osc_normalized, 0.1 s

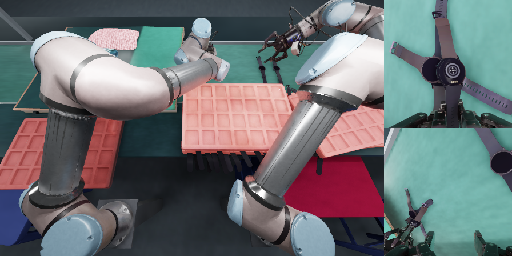R 775 -390 121, -4 67 -74, -52 -64 -56, 59. L 780 -31 19, 28 5 -96, -95 -13 -28, 18. Camera 120 0 649, 40 0 -91, -1 -100 0

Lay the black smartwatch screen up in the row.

[-0.008, 0.013, 0.014, 0.038, 0.023, -0.017, -0.36, 0.000, 0.000, 0.013, 0.000, 0.000, 0.000, 1.00]
